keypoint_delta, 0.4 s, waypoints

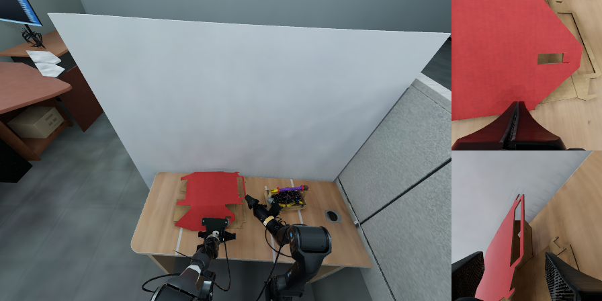R 144 819 446, -46 25 85, 47 88 -1, 59. L -1 887 330, 19 76 63, 98 -17 -10, 0. Camera 924, 2 72 69, 100 -3 0

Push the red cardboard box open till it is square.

R484507526498494499502502501 L498506504500500500500500500
